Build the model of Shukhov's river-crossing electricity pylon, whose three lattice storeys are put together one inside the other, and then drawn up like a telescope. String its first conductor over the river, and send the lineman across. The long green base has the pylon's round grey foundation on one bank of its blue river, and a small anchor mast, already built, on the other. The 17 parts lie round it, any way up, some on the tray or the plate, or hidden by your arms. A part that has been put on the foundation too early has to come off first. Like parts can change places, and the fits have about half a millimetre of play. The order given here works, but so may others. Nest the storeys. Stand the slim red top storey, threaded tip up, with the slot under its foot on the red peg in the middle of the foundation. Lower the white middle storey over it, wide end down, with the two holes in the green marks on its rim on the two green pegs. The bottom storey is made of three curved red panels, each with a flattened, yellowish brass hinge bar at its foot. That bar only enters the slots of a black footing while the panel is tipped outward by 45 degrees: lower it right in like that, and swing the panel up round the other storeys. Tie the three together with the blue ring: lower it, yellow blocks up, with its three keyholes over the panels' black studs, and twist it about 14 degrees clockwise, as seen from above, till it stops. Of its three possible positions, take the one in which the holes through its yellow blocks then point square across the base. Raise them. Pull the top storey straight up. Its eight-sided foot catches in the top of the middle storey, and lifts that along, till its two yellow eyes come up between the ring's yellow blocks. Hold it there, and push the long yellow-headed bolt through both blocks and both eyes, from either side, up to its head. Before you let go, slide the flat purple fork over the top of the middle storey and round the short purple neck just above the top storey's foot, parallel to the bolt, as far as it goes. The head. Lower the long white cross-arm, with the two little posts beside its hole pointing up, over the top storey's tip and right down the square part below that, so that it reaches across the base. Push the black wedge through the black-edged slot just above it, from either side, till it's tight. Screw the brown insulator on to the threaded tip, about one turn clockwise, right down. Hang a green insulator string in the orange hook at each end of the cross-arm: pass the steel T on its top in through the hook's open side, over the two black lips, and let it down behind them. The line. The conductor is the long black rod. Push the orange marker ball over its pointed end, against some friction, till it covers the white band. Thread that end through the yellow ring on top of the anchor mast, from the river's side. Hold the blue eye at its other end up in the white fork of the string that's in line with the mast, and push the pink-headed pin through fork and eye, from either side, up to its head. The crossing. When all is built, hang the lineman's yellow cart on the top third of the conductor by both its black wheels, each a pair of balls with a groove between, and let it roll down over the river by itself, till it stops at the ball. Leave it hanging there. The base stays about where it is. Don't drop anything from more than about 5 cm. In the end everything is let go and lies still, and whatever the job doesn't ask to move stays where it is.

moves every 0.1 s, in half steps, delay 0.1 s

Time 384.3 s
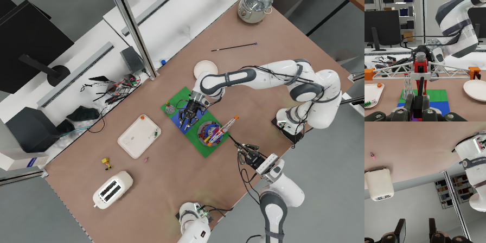C582 R502725269458526413584474452030e640665321 L573700247433525570573501569011e585698086

hold
hold
hold
hold
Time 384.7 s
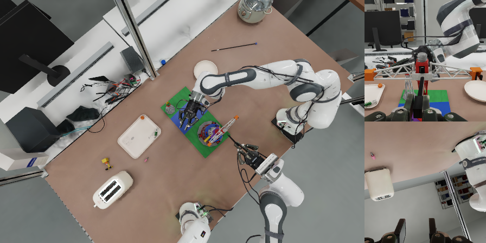C582 R502725269458526413584474452030e640665321 L572699247433525570572501569011e585698086

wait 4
R506490500507492513514
R513478498516484524514
R525462497529470545513
R541450495540458559500
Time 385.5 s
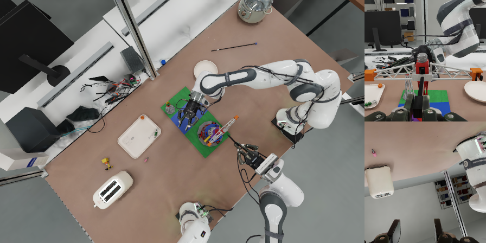C582 R501723269460526412588483455044e640665321 L572699247433525570572501569011e585698086

R552442495546450570500
R558436495551444574500
R562436496551442577500
R564440498551440577500
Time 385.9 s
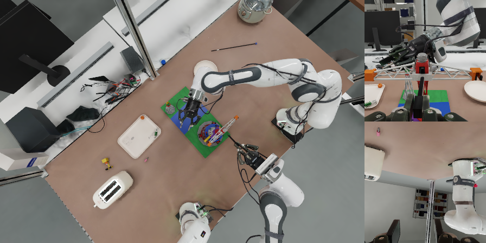C582 R506714268470533410595524478044e642663320 L573700247433525570572500569011e585698085

R564446498548438577500
R564450498548436577500
R564454498545434577500
R562456496544432576500
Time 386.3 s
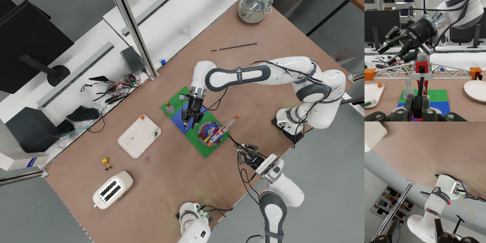C582 R513706267481544412579560513044e644659319 L573700247433525570573500569011e585698085

R562458499542430574500
R562460499541428573500
R561462500541426573500
R561464500541424570500
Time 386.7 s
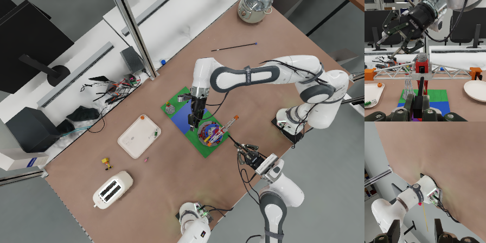C582 R519699266491555417543577547044e645657317 L573700247433525570573500569011e585698085

R561466503539422569500
R561468503538422567500
R561470506536420566500
R561474506536418563500
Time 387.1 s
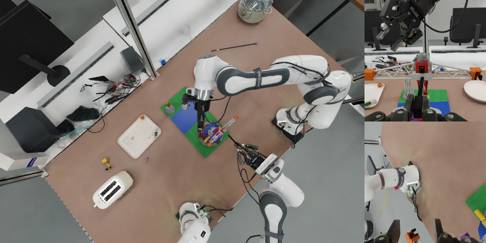C582 R525693265498567426494574567044e646654314 L573700247433525570572500569011e585698085

R562476508536416560500
R562476508538414559500
R564478509538412556500
R564478509538410553500
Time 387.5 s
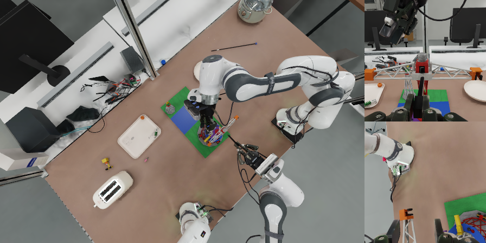C582 R532689264503579438447553565044e648651311 L573700247433525570572500569011e585698085

R565480510538408550500
R564482512537408548500
R565484513537406545500
R567486515537406542500
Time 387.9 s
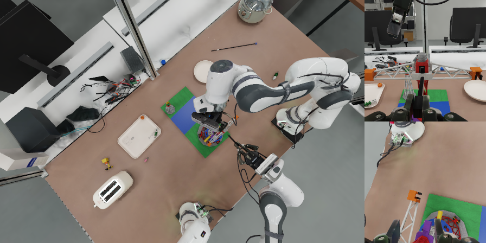C582 R538685263504588453412526540044e652648307 L573700247433525570573500569011e585698085

R570490517539404538500
R572496517542404535500
R574500519543406530500
R574504519543408528500
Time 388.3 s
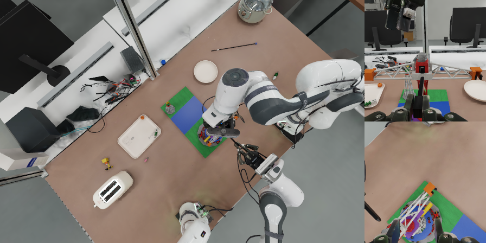C582 R543682262503595469400502498044e656643304 L573700247433525570573500569011e585698085

R571506522541416521500
R567508523540426516500
R564508526540428514500
R563510527538428512500
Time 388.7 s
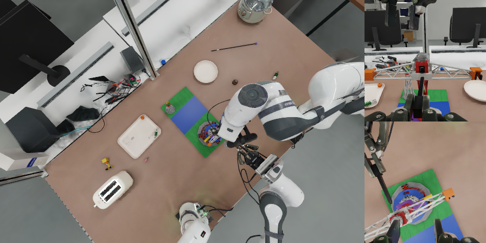C582 R550680261500599483408494460044e662639301 L573700247433525570573500569011e585698085

R556510529536436509500
R550510529534446508500
R539510532526464505500
R530512532521478504500
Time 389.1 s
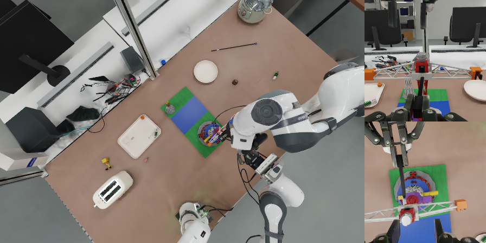C582 R555680260499600494423495437044e667636298 L573700247433525570573500569011e585698085

R523514534517488503500
R517514534516492501500
R517512534513492501500
R516510532513492501500
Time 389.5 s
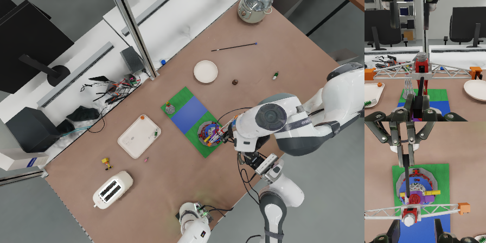C582 R555680261498600496424496435044e669635298 L573700247433525570573500569011e585698085

R517510525511494500500
R517510517508496500500
R513510507
R507508501
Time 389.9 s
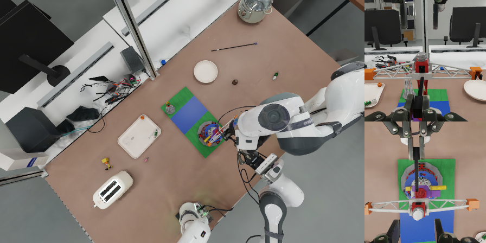C582 R557681264498600501426499432044e671634297 L573700247433525570573500569011e585698085

R500504500
hold
R494498497
R494498497
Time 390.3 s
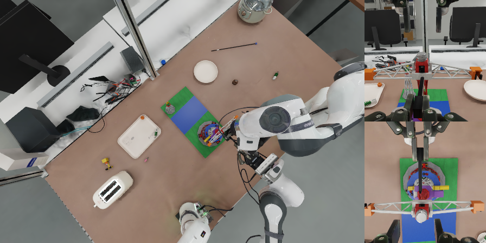C582 R558682264497600502426499432044e672633297 L573700247433525570573500569011e585698085

R494498497
R496498496
R496498496
R496498496
R497498497
R497498497
R497498497
R497498497
R497500497
R497500497
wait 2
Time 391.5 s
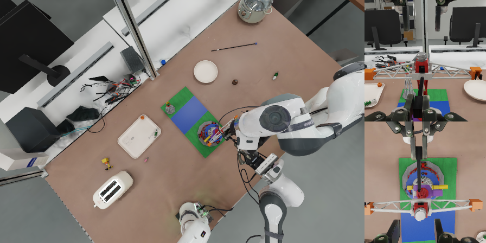C582 R557681265497600501426499432044e672633297 L573700247433525570573500569011e585698085

R501502496
R504500496
R504500496
R503500497
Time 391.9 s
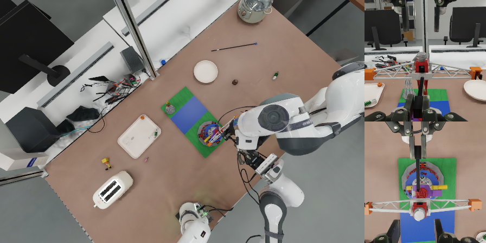C582 R557682264497600501426499432044e671634297 L573700247433525570573500569011e585698085

R504500499
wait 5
R501510501
R499524501
R499536501
R499546501500502497500
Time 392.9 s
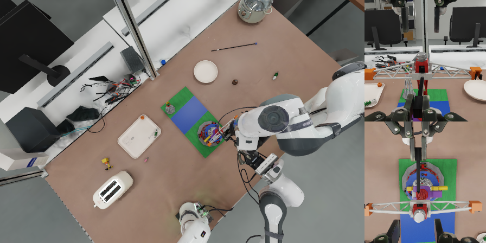C582 R558682264498600501427499432044e671634297 L573700247433525570573500569011e585698085

R497542503
R496540504
R496538504
R496536504
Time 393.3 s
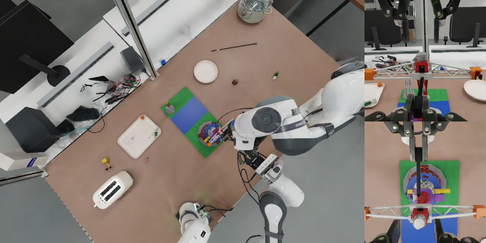C582 R558687264500600501427501432044e671634298 L573700247433525570573500569011e585698085

R497530506
R499528507
R499528507
R499528507
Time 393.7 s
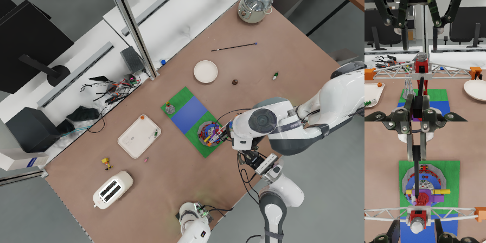C582 R557690264501600501427501432044e670634298 L573700247433525570573500569011e585698085

R500530508
R502524507
R502518507
R503514508
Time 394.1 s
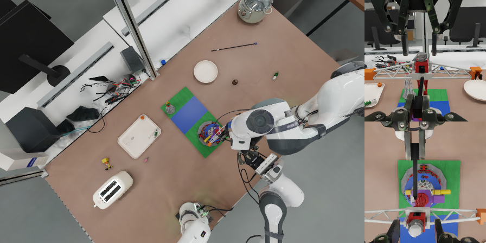C582 R557692264501600501427501432044e670634298 L573700247433525570573500569011e585698085

R503510508
R503510508
R503510508
R504508507
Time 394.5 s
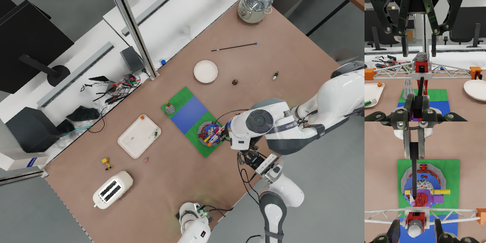C582 R556693264500600501427500432044e671634298 L573700247433525570573500569011e585698085

R509504506
R509498503
R507494501
R504494501
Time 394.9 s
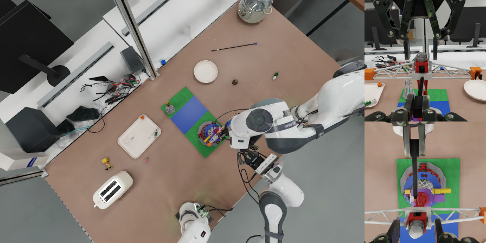C582 R557694265499600501426500433044e672633298 L573700247433525570573500569011e585698085

hold
hold
R496504499
R496504499
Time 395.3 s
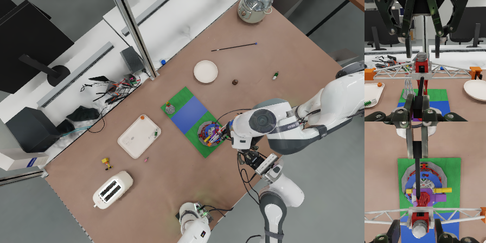C582 R557694265499600501426500433044e673633297 L573700247433525570573500569011e585698085

R497502497
R496502496
R496502496
R496502496
R497502497
R497502497
R497502497
R497502497
R497500497
R497500497
R497498497
R497496497
R497496497
R497496497500498500460
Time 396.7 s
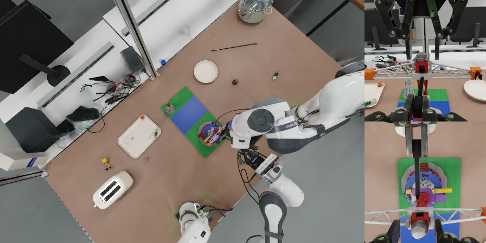C582 R557694265499600501426500433044e673633297 L573700247433525570573500569011e585698085

R497496497500498500460
R499496499500500500460
R499498499500500500474
R500498500501500499480
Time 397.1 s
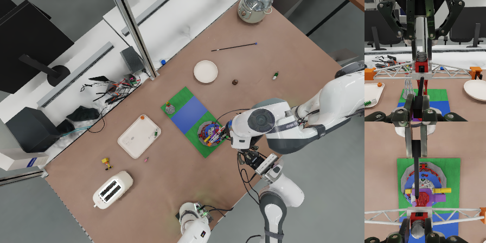C582 R557694265499600501426500433021e673633297 L573700247433525570573500569011e585698085

R500498500501500499480
R501498499501500499480
hold
hold
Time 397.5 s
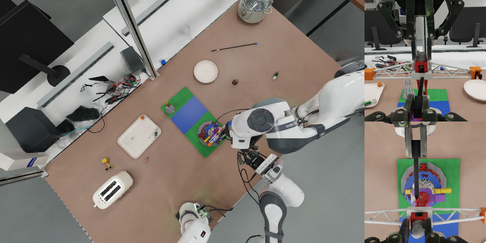C582 R557694265499600501426500432021e672633298 L573700247433525570573500569011e585698085

hold
hold
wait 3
R499500504
R499500504
